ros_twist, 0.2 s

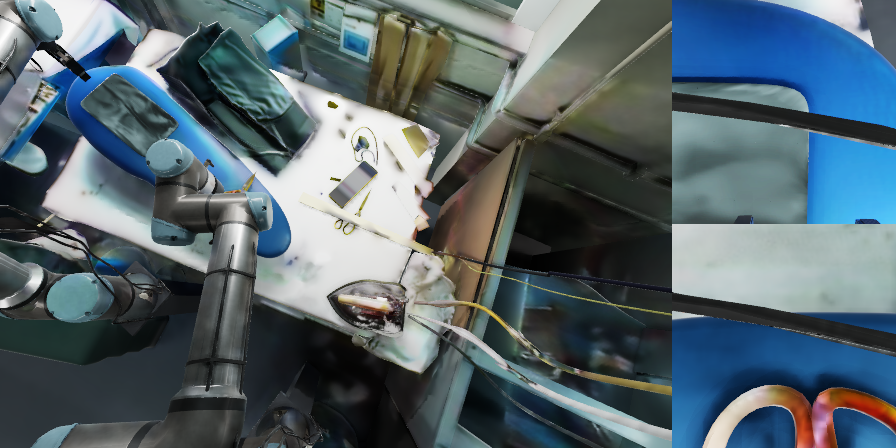R 389 210 145, 0 -1 -100, -9 100 -1, 32. L 425 791 219, 0 0 -100, 0 100 0, 50. Camera 385 -192 984, 18 15 -97, 62 -79 0

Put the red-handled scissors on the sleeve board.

right_twist: {linear: {x: -0.001, y: 0.000, z: 0.056}, angular: {x: 0.00, y: 0.00, z: 0.00}}
right_gripper: {position: 0.040}
left_twist: {linear: {x: 0.000, y: 0.000, z: 0.000}, angular: {x: 0.00, y: 0.00, z: 0.00}}
left_gripper: {position: 0.050}
